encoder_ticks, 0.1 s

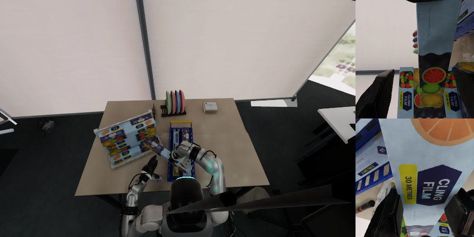R joints -137 -25 106 28 -46 -63 -3, 294 56 163, 21 27 -94, -80 60 -1, 37. L joints 5 38 19 -33 42 -23 -17, 285 148 172, 88 -48 -1, 0 1 -100, 61. Camera -87 48 1020, 62 -3 -79, -3 -100 2
494,1765,3251,2361,1529,1336,2018,37,2102,2481,2261,1672,2529,1788,1857,61

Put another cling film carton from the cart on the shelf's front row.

491,1764,3246,2359,1534,1341,2020,26,2084,2488,2215,1709,2533,1739,1883,62
